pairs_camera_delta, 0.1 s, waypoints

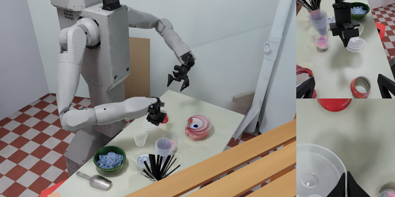R 59 156 1686, 14 59 80, 94 18 -30, 3. L 165 -70 1728, -47 83 -31, -84 -31 46, 89. Camera 1175, 0 -83 -56

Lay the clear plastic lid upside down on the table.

R: position x=+15 y=+37 z=+25 rotation rx=-11.2 ry=-4.1 rz=+3.1 grip=-3 | L: position x=+0 y=+0 z=+0 rotation rx=-0.1 ry=+0.0 rz=+0.5 grip=-1
